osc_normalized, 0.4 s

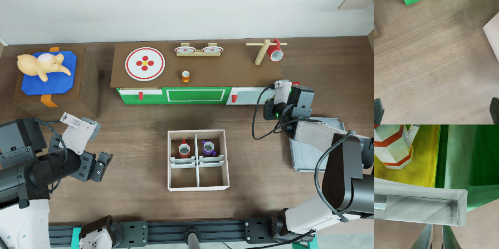R 423 -291 46, 68 4 -73, 4 -100 -1, 5. L 213 263 229, 45 -19 -87, -39 -92 0, 92. Camera 68 28 791, 35 -1 -94, -3 -100 0

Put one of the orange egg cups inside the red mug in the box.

[-0.136, -0.018, -0.056, -0.001, 0.091, -0.030, 0.90, 0.000, 0.000, 0.000, 0.000, 0.000, 0.000, -0.97]
